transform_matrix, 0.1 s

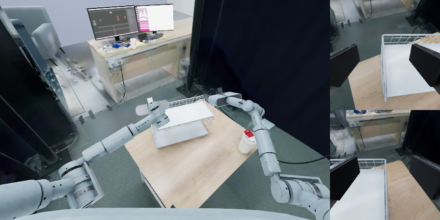R 798 -297 311, 83 27 -48, 31 -95 0, 83. L 674 76 301, 68 11 -73, 24 -97 8, 83. Base. Camera 24 1 946, 71 0 -71, 0 -100 1
right matrix: 0.459 0.306 0.834 0.798 0.151 -0.952 0.266 -0.297 0.875 0.004 -0.484 0.311; gripper: 0.083
left matrix: 0.696 0.244 0.675 0.674 0.231 -0.967 0.111 0.076 0.680 0.079 -0.729 0.301; gripper: 0.083
base: 0.000 0.000 0.000

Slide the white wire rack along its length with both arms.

right matrix: 0.459 0.306 0.834 0.797 0.151 -0.952 0.266 -0.298 0.875 0.004 -0.484 0.299; gripper: 0.067
left matrix: 0.701 0.243 0.671 0.671 0.235 -0.966 0.104 0.071 0.673 0.085 -0.735 0.287; gripper: 0.066
